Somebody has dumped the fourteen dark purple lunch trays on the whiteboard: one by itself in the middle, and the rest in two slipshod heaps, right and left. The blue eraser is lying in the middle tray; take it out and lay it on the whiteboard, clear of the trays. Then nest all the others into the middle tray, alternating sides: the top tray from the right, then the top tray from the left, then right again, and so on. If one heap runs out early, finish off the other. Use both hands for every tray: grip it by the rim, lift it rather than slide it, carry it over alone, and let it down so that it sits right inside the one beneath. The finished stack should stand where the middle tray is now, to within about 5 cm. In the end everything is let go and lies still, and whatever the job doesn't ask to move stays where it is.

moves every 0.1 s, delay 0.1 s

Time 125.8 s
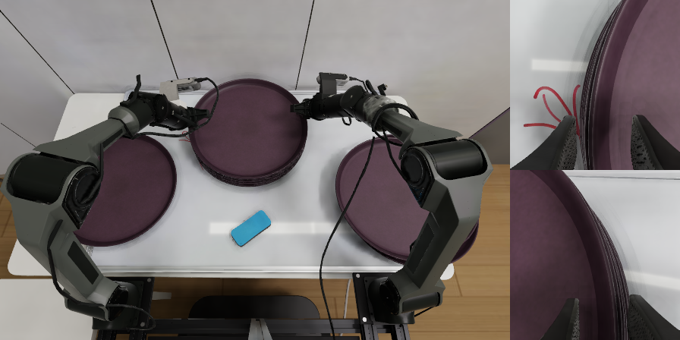C566 R538669372462578550592531522026 L454668361516589542598480504029

R519469486 L512468489
R537477475500501499500 L530472483501501500500
R553487466499503498500 L548479477501503499500
R565497459497504497500 L561488473502504498500
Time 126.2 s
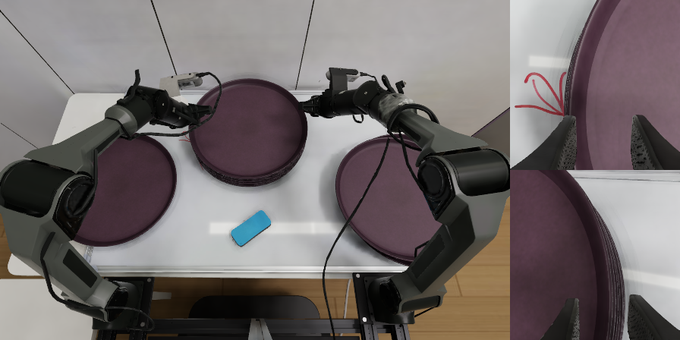C566 R544660366462578550592531523026 L459660357517589542598479505029

R567500457496505498500 L566493471502505498500
R568500456496505498500 L566496471502505497500
R567500455495506498500 L567495472504506496500
R567500455495506497500 L567495473504506495500
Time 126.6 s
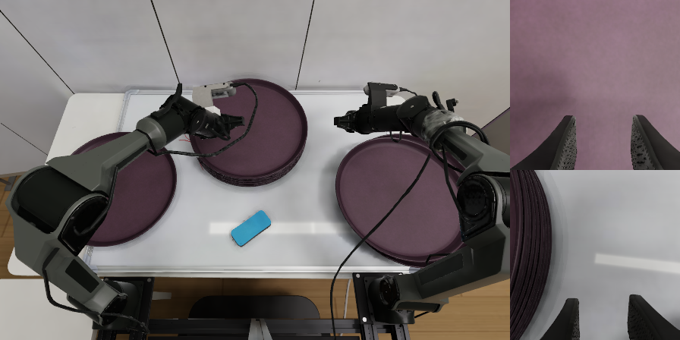C566 R566660352467581548594529516026 L481659348522588541597476500029

R566501455494507497500 L568496473504507495500
R567502453494506496500 L569497474504507494500
R567502452493506495500 L570496475505508494500
R566502452493506495500 L571494475505507494500
